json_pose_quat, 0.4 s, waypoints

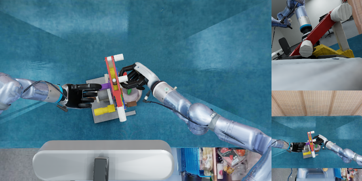R 409 28 283, -13 99 1, 89 12 -44, 0, tips -11 97 102, -31 98 134, -35 76 91, -47 74 74, -61 70 60. L 390 86 260, 43 -90 -1, 0 1 -100, 21, tips 7 96 115, 30 110 144, 31 83 91, 43 84 73, 56 79 58. Camera 235 -33 1152, 16 0 -99, 1 -100 0
{"right": {"position": [0.409, 0.028, 0.283], "rotation": [0.626, -0.573, -0.409, -0.335], "gripper": 0.000, "thumb": [-0.011, 0.097, 0.102], "index": [-0.031, 0.098, 0.134], "middle": [-0.035, 0.076, 0.091], "ring": [-0.047, 0.074, 0.074], "little": [-0.061, 0.070, 0.060]}, "left": {"position": [0.390, 0.086, 0.260], "rotation": [0.156, -0.158, 0.692, -0.687], "gripper": 0.021, "thumb": [0.007, 0.096, 0.115], "index": [0.030, 0.110, 0.144], "middle": [0.031, 0.083, 0.091], "ring": [0.043, 0.084, 0.073], "little": [0.056, 0.079, 0.058]}}

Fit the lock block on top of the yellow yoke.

{"right": {"position": [0.408, 0.028, 0.283], "index": [-0.031, 0.099, 0.134]}, "left": {"position": [0.392, 0.081, 0.261], "rotation": [0.156, -0.159, 0.691, -0.688], "gripper": 0.000, "thumb": [0.008, 0.096, 0.116]}}
